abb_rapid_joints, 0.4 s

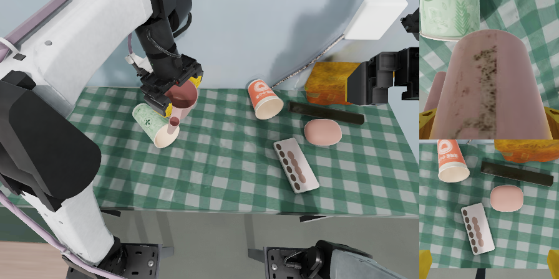R joints -12 76 97 -85 -5 -12, 268 -273 300, 46 0 -89, 1 -100 0, 94. L joints -19 115 116 -92 8 -72, 343 85 178, -6 -12 -99, 80 -60 3, 73. Camera 46 5 549, 46 2 -89, 3 -100 0
T_ROB_R: MoveAbsJ [-12.3,76.0,97.1,-84.6,-5.5,-11.6], vmax, fine, tool0;
T_ROB_R: g_MoveTo 94.0;
T_ROB_L: MoveAbsJ [-19.0,114.7,115.8,-92.1,8.4,-72.0], vmax, fine, tool0;
T_ROB_L: g_MoveTo 73.0;

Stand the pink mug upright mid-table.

T_ROB_L: MoveAbsJ [-22.7,119.9,110.7,-84.3,22.0,-79.8], vmax, fine, tool0;
T_ROB_L: g_MoveTo 66.8;
